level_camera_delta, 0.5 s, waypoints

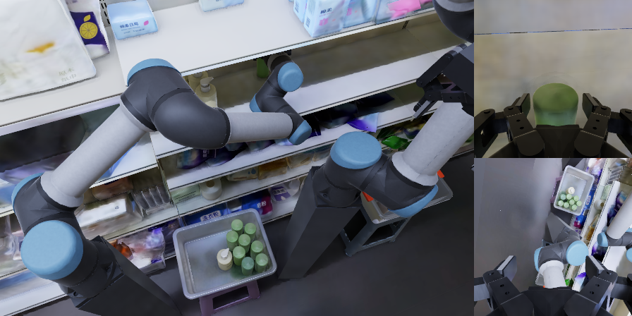R 270 337 236, -1 99 10, -58 -9 81, 85. L 105 797 965, -20 33 92, 98 -1 21, 66. Camera 939, 0 85 52, 100 0 0

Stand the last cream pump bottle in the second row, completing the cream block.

R500500500500500500500 L503483484500500500501
